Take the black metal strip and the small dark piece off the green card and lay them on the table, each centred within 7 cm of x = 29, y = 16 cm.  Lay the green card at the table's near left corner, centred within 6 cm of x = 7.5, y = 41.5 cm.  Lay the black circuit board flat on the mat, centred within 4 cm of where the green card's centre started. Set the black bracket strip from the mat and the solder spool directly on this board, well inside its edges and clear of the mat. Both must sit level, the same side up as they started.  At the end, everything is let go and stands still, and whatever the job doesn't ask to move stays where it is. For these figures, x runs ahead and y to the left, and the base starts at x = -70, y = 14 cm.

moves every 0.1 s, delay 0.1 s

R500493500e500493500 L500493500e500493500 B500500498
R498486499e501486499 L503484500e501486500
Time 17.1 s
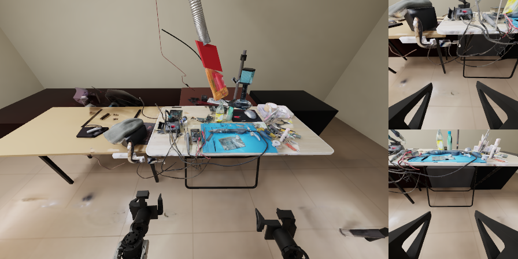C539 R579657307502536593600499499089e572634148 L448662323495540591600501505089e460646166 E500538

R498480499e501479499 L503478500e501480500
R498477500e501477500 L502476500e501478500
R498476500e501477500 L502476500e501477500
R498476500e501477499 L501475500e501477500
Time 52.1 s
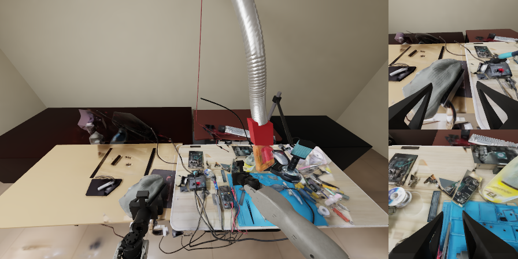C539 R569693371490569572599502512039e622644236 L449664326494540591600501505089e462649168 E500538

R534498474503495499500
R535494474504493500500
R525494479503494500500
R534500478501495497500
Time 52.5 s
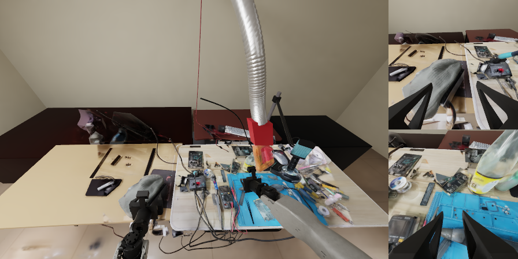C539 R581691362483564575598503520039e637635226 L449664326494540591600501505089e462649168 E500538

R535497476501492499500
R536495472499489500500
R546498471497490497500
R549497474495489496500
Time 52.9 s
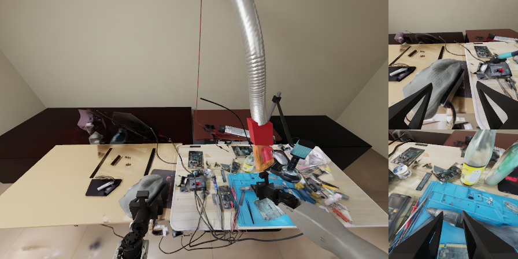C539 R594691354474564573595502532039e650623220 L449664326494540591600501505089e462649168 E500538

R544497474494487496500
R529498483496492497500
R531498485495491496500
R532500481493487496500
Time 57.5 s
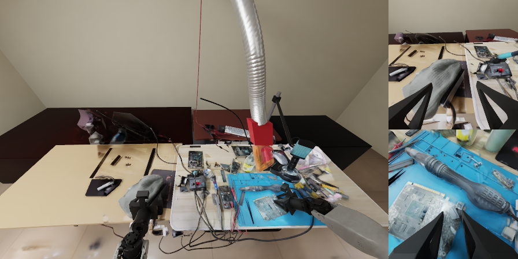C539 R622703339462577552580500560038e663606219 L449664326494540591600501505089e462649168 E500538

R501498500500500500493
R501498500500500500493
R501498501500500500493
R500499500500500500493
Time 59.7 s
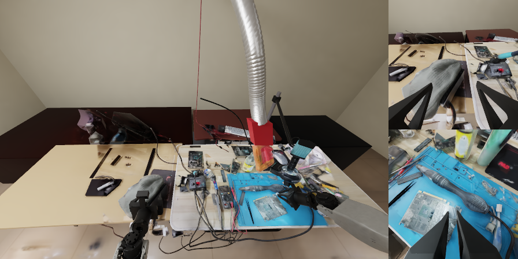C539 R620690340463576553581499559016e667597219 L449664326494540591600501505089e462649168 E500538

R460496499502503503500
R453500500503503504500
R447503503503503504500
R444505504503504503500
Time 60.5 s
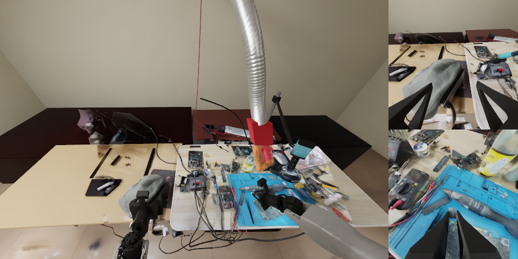C539 R584693342464571560586500551016e653620220 L449664326494540591600501505089e462649168 E500538

R450495538501501501500e458539529
R453496541500501499500
R454494545499500499500
R456492547498500500500
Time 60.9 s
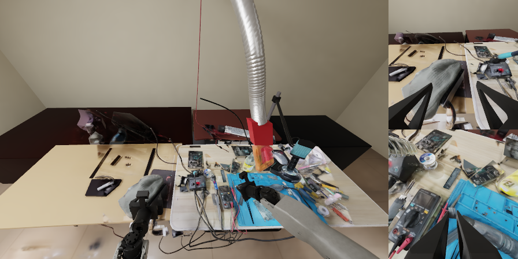C539 R564694354465573559586500551015e638634230 L449664326494540591600501505089e462649168 E500538

R460493547498500499500
R462494546498499499500
R467497537498499499500
R474499531
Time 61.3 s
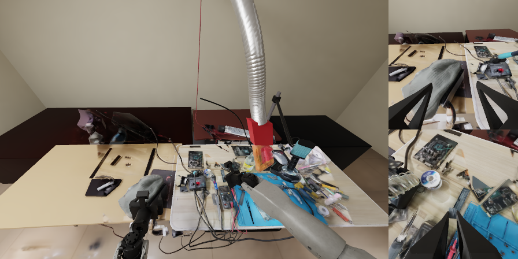C539 R549694370466576556586501551015e623640246 L449664326494540591600501505089e462649168 E500538

R483503521e487496525
R489509510499500499500e494494518
R500511506
R504510506
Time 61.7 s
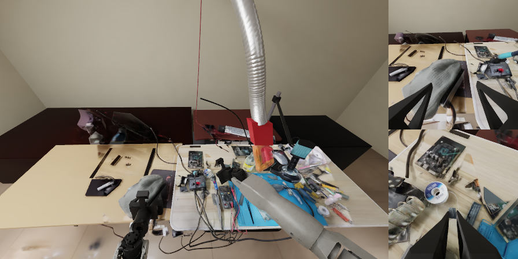C539 R540698375466577554585501553015e617640255 L449664326494540591600501505089e462649168 E500538

R501506503
hold
R499498500
R499497500
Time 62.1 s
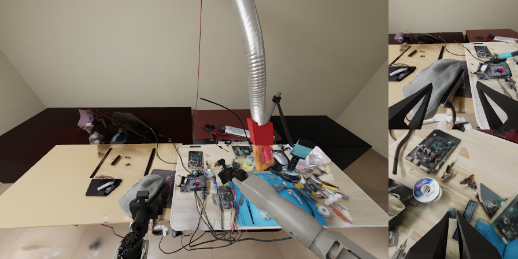C539 R543701377468578554586500551015e617640255 L449664326494540591600501505089e462649168 E500538

R499498500
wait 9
R500501500
R500503501
R499506501
R499508501
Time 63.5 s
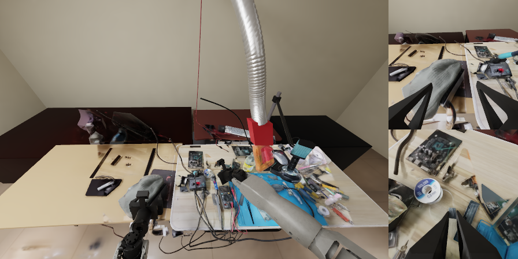C539 R543701377467577555586500551015e616640256 L449664326494540591600501505089e462649168 E500538

R500507501500500501500
R500505500e503495504
R501502501500500500514e504495504
R503499502500500500510
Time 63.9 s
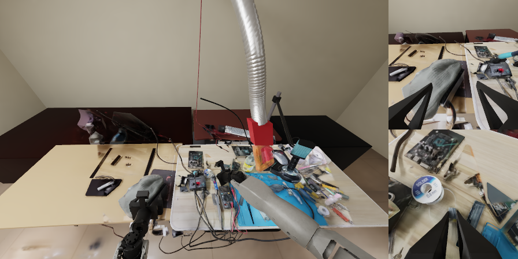C539 R540704377466576555585501552017e615641256 L449664326494540591600501505089e462649168 E500538

R504499501500500500505
R504499501
R504499501
R504499500
R503498501
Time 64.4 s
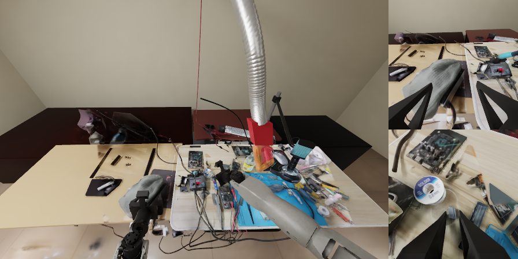C539 R540705377465576555585501553025e615640257 L449664326494540591600501505089e462649168 E500538

R502498501
R501498500
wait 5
L500498500e499499500
L501497501e497499501
L504495503501502500500e495499502
L508493505501503499500e492500504
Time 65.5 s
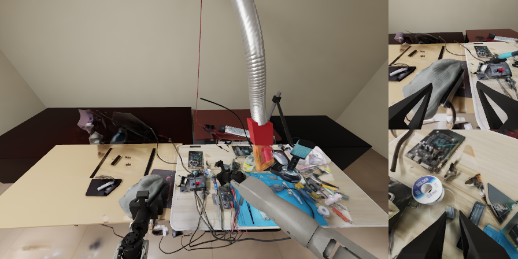C539 R541705377466576555585501553025e616640257 L450664326495540591600501505089e462649168 E500538

L509491506501503499500e488500505
L512489507502504500500e486501506
L513487509503505500500e483501508
L514486509502505499500e481501509
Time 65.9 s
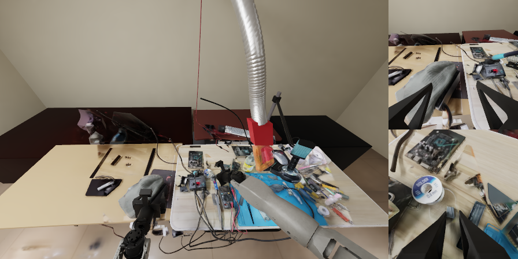C539 R541705377466576555585501553025e616640257 L454662327500539592600500500089e458649169 E500538

L516485509502506499500e479501510
L518484509503507500500e477501511
L519485509503507500500e474500512
L520485508502507500500e473499514
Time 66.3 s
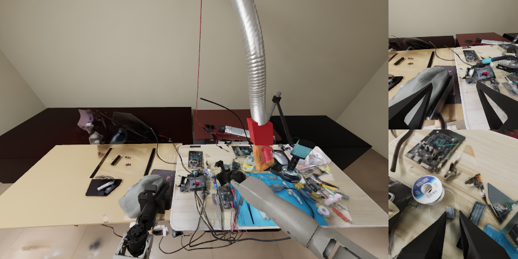C539 R541705377466576555585501553025e616640257 L461658331508537593600499492089e450650173 E500538

L521484507502508500500e471499515
L522484506502509500500e470498516
L522486504501509501500e468496516
L521488502501509501500e468495517
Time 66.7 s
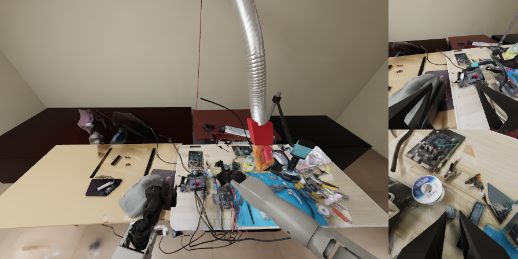C539 R541705377466576555585501552025e616640257 L470653333519535592598498481089e439650178 E500538

L521488501501509501500e467494518
L520490500500509501500e466493518
L520490498500509501500e465491520
L519492497500509502500e465490520
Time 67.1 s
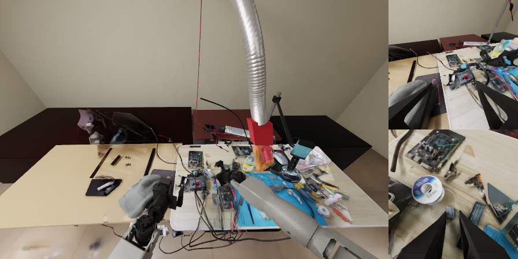C539 R541705377466576555585501552025e616640257 L479650333530535589595498469089e427648184 E500538

L518494495499509503500e465488520
L516496493498509503500e466487520
L513497492498509503500e466485519
L511500491498509503500e466483519
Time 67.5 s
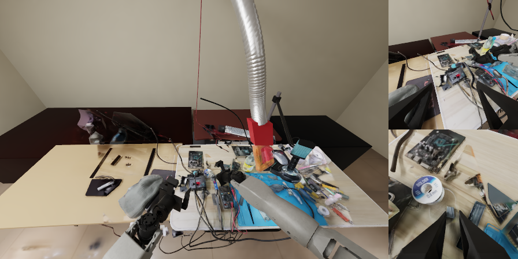C539 R541705377466576555585501552025e616640257 L487649330540538583590498457089e414644191 E500538

L509503490497508503500e466481519
L507504489497507504500e467480519
L504503489497507504500e468479518
L502504488497507504500e470478517
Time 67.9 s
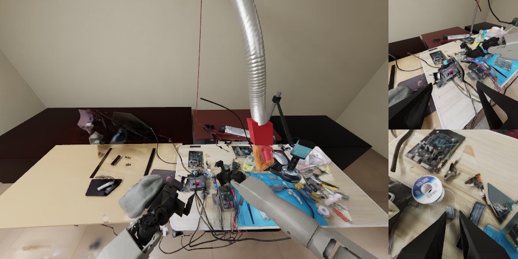C539 R541705377466576555585501552025e616640257 L492652326548543576585499447089e401638197 E500538

L499506487496507505500e471477517
L497508487495506505500e472476516
L495507488496505505500e473475516
L493508488496505505500e475475515
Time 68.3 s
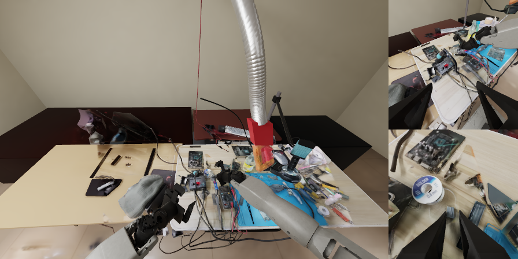C539 R541705377466576555585501552025e616640257 L493655321552550569580499441089e392631202 E500538

L492508487496504505500e476475513
L490508488495503505500e478475512
L489507488495503505500e480475511
L487507490496503505500e481476510
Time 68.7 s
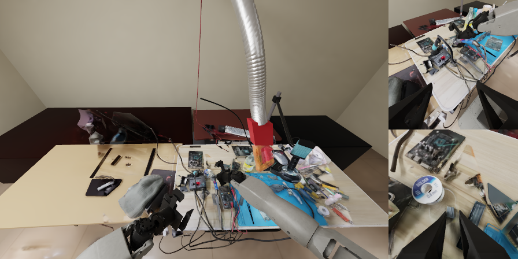C539 R541705377466576555585501552025e616640257 L491660314553558562577499436089e382621207 E500538

L487507490497503505500e483476509
L487507490496502505500e485478508
L487505492496501504500e486479507
L488503493497501504500e488481506
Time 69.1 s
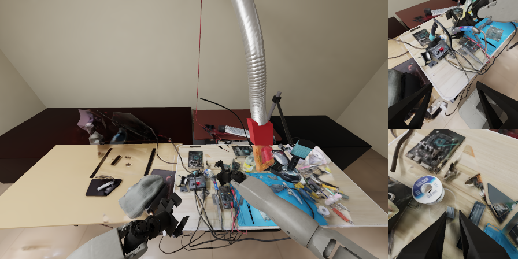C539 R541705377466576555585501552025e616640257 L486664310551565556575499433089e376614210 E500538

L488504493497501504500e489482505
L490503493497501503500e491484504
L491502495498501503500e492486503
L492501496e494488503
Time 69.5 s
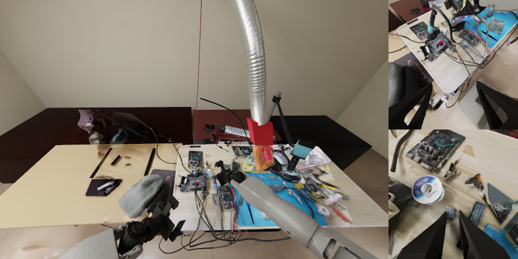C539 R541705377466576555585501552025e616640257 L483666307549569553574499433089e372608212 E500538

L494500497499500502500e495491502
L496500498e497494501
L499498500e499496501
L499498500
